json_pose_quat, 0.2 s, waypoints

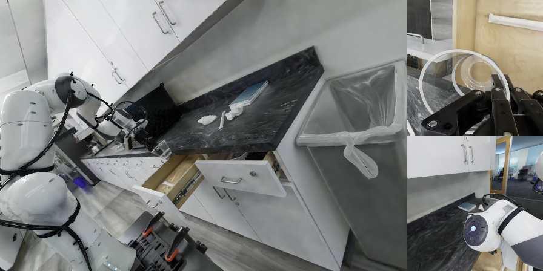R 454 334 43, 2 -53 -84, -8 84 -54, 8. Camera 122 -694 324, 50 81 -31, 62 -58 -53
{"arm": {"position": [0.454, 0.334, 0.043], "rotation": [0.001, -0.041, 0.959, -0.279], "gripper": 0.008}}

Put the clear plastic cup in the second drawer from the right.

{"arm": {"position": [0.441, 0.324, -0.036], "rotation": [0.005, -0.020, 0.958, -0.284], "gripper": 0.007}}
